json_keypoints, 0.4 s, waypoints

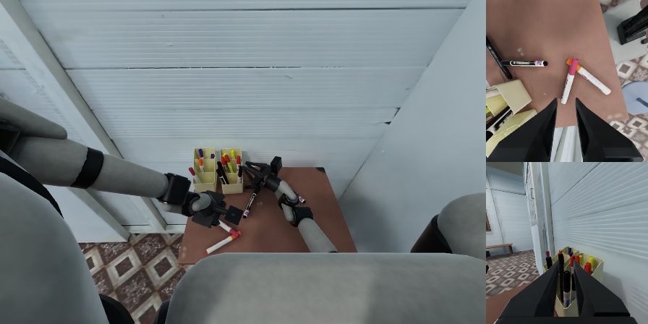R 522 48 171, 50 83 24, 86 -51 -4, 24. L 356 139 99, 12 -27 -96, -91 36 -22, 29. Base. Camera 63 58 665, 70 0 -72, 0 -100 0
{"right": {"points": [461.9, -51.9, 142.1, 503.1, 58.9, 172.1, 540.7, 36.7, 170.5]}, "left": {"points": [341.3, 171.4, 213.6, 333.4, 148.4, 93.5, 378.3, 130.4, 104.2]}, "base": [0.0, 0.0, 0.000]}

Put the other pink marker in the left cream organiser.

{"right": {"points": [462.0, -52.0, 142.0, 503.1, 58.8, 172.1, 540.6, 36.8, 170.5]}, "left": {"points": [340.2, 151.6, 201.7, 328.9, 137.9, 80.4, 371.6, 112.7, 89.8]}}
